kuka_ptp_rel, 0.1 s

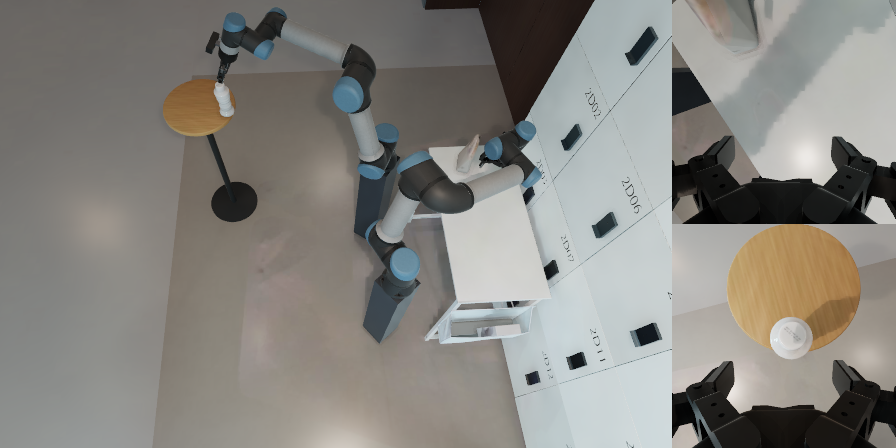R joints -261 -73 65 -102 -86 -12, 685 -494 422, 33 -9 -94, -25 -97 0, 85. L joints 79 -77 92 -99 -84 328, -420 -79 224, 13 -5 -99, -85 51 -13, 85. Camera 336 950 1824, -4 -45 -89, -100 7 2

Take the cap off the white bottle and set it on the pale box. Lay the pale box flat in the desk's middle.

L: PTP_REL {A1 -3.38, A2 -1.93, A3 2.49, A4 -0.50, A5 0.35, A6 -1.37}
L: GRIP(85.0)
